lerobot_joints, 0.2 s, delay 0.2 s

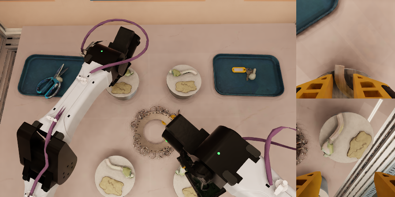R joints 44 92 83 -86 -2 106, 185 -120 164, -10 -3 -99, -88 -46 10, 59. L joints -26 144 136 -65 -25 -74, 528 129 82, 42 26 -87, 75 -64 17, 19. Camera 149 -6 773, 37 1 -93, 0 -100 -1
{"right_j1.pos": 43.9, "right_j2.pos": 92.2, "right_j3.pos": 83.0, "right_j4.pos": -85.8, "right_j5.pos": -2.3, "right_j6.pos": 106.1, "right_grip.pos": 63, "left_j1.pos": -25.6, "left_j2.pos": 143.9, "left_j3.pos": 135.9, "left_j4.pos": -64.5, "left_j5.pos": -24.6, "left_j6.pos": -74.0, "left_grip.pos": 20}

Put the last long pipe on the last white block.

{"right_j1.pos": 43.9, "right_j2.pos": 92.2, "right_j3.pos": 83.0, "right_j4.pos": -85.8, "right_j5.pos": -2.3, "right_j6.pos": 106.1, "right_grip.pos": 64, "left_j1.pos": -26.4, "left_j2.pos": 139.1, "left_j3.pos": 143.8, "left_j4.pos": -77.3, "left_j5.pos": -24.7, "left_j6.pos": -75.1, "left_grip.pos": 65}
